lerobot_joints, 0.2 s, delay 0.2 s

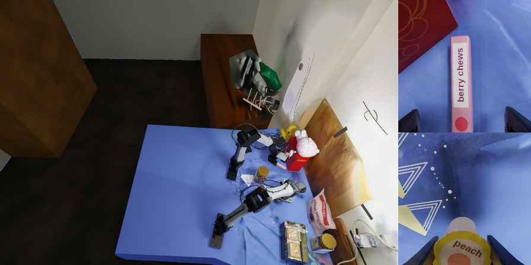R joints 39 127 108 -65 -7 -50, 342 71 75, 1 17 -99, 100 -1 0, 39. L joints 33 90 47 -23 18 53, 311 371 57, 50 -5 -86, -36 -92 -16, 71. Camera -34 -550 1382, -19 59 -78, 95 30 0
{"right_j1.pos": 38.8, "right_j2.pos": 126.7, "right_j3.pos": 107.8, "right_j4.pos": -64.7, "right_j5.pos": -7.3, "right_j6.pos": -50.2, "right_grip.pos": 40, "left_j1.pos": 33.4, "left_j2.pos": 89.8, "left_j3.pos": 47.4, "left_j4.pos": -23.1, "left_j5.pos": 18.5, "left_j6.pos": 53.1, "left_grip.pos": 72}

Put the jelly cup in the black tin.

{"right_j1.pos": 31.3, "right_j2.pos": 120.9, "right_j3.pos": 114.9, "right_j4.pos": -73.7, "right_j5.pos": -7.8, "right_j6.pos": -51.7, "right_grip.pos": 38, "left_j1.pos": 33.4, "left_j2.pos": 89.8, "left_j3.pos": 47.4, "left_j4.pos": -23.1, "left_j5.pos": 18.5, "left_j6.pos": 53.1, "left_grip.pos": 73}
